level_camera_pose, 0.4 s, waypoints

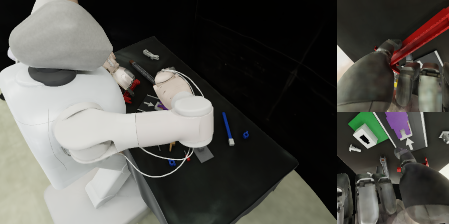R -20 812 782, 12 96 25, -10 26 -96, 49, tips -52 -68 201, -47 -126 200, -22 -78 97, -3 -80 91, 16 -85 80. L -226 911 836, 7 98 18, 95 -1 -32, 20, tips -41 82 194, -41 112 195, -25 78 97, -3 80 93, 15 86 83. Camera 950, -1 79 61, 100 1 0
R495703445512596525490526404049t500500500i500500500m500500500r500500500l500500500 L443728459507598518595499468020t500500500i500500500m500500500r500500500l500500500

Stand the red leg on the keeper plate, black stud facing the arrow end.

R500680447543578546537532413052 L443728459507598518595499468005
